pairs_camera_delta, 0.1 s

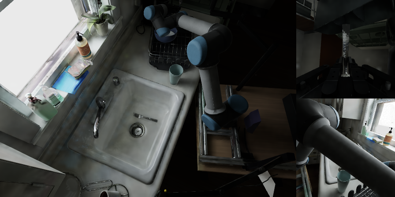R 204 -625 1308, 69 -39 61, -68 -65 35, 10. Camera 1142, 0 -45 -89

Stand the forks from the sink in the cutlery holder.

position x=+6 y=+3 z=+17 rotation rx=-2.9 ry=-1.9 rz=+1.5 grip=-10
